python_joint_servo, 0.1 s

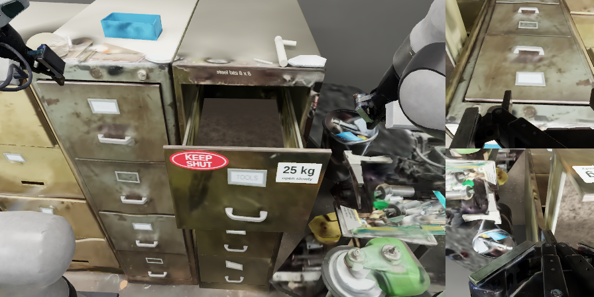R joints 10 -65 20 -160 10 119 20, 295 -246 1469, 40 0 -92, 1 100 0, 0. L joints 5 -63 6 -158 1 125 7, 350 448 1511, 49 -1 -87, -3 100 -3, 88. Camera -192 37 1828, 74 3 -67, 4 -100 0
right.servo_j([0.176, -1.142, 0.341, -2.801, 0.170, 2.081, 0.342])
right.gripper.move(0.000)
left.servo_j([0.085, -1.092, 0.112, -2.760, 0.011, 2.183, 0.122])
left.gripper.move(0.088)

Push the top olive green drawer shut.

right.servo_j([0.255, -1.154, 0.521, -2.809, 0.268, 2.084, 0.509])
